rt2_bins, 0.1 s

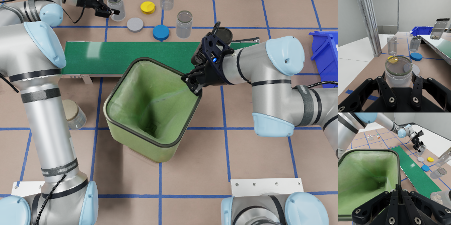R 373 -78 274, 29 54 -79, 89 -46 0, 6. L 849 179 62, 15 -88 -45, -99 -17 0, 72. Camera 0 -5 926, 38 -3 -93, -2 -100 3

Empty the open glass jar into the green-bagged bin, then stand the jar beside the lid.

0 128 127 130 128 128 128 119 128 129 129 128 128 128 1
